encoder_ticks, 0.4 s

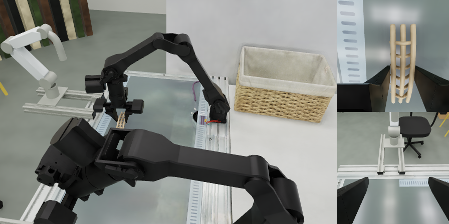R joints -1 70 73 -43 0 0, -354 -302 275, -77 0 -64, 1 100 0, 86. L joints 13 121 90 -60 0 99, -382 216 14, 3 1 -100, 100 7 3, 28. Camera -80 -596 774, -11 76 -65, 99 14 1
2041,2841,2884,1554,2045,2046,86,2198,3430,3076,1361,2052,3173,28

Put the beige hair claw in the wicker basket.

2041,2841,2884,1554,2045,2046,86,2197,3423,3090,1339,2052,3173,0
